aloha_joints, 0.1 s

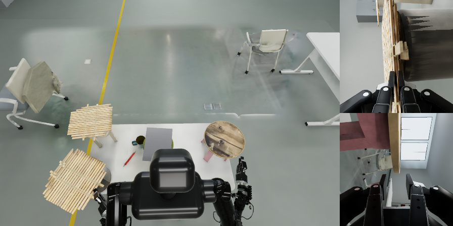R joints -38 -9 114 78 -61 22 33, 236 -530 250, 96 -26 -6, 5 -1 100, 33. L joints 77 -7 -91 -107 51 7 -44, 51 454 254, 74 64 -20, -15 -13 -98, 8. Camera -95 5 1431, 52 -3 -85, -2 -100 2
[1.337, -0.119, -1.594, -1.868, 0.891, 0.129, -0.775, 0.10, -0.656, -0.158, 1.993, 1.360, -1.073, 0.378, 0.584, 0.37]

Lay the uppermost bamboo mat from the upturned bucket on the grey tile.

[1.337, -0.119, -1.594, -1.868, 0.891, 0.129, -0.774, 0.00, -0.656, -0.158, 1.993, 1.360, -1.073, 0.378, 0.584, 0.37]
